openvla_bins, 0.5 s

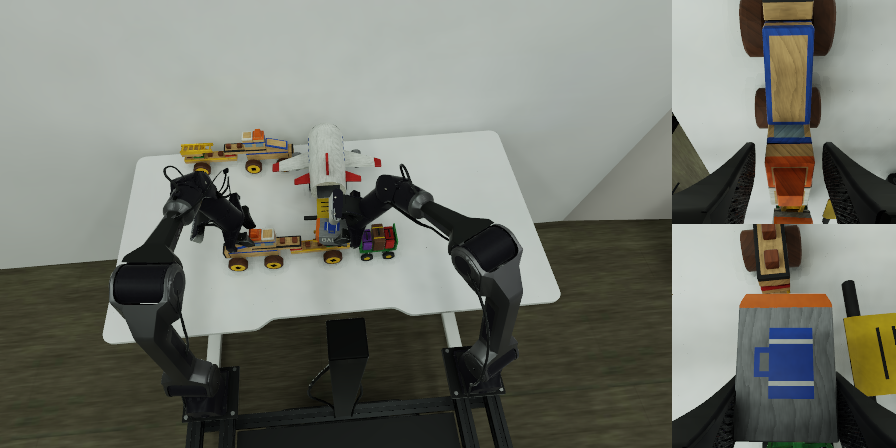R 8 17 1005, -52 41 75, 3 -87 50, 54. L -218 27 989, 35 45 82, -7 -86 51, 45. Camera 1007, -1 -50 -87

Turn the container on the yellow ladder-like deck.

127 131 126 128 152 171 33 128 128 128 128 128 128 116
